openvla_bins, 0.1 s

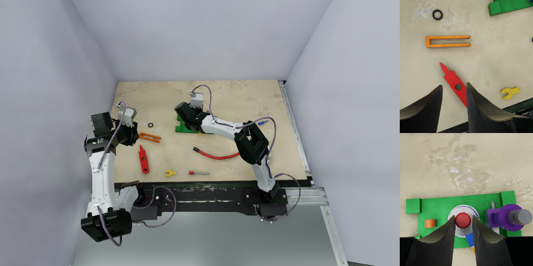R -19 -103 1022, 11 -50 86, 99 11 -6, 20. L -295 12 850, 25 -27 93, 94 29 -17, 31. Camera 966, -1 -48 -88

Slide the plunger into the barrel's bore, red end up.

128 128 128 128 128 128 30 128 128 128 128 128 128 89
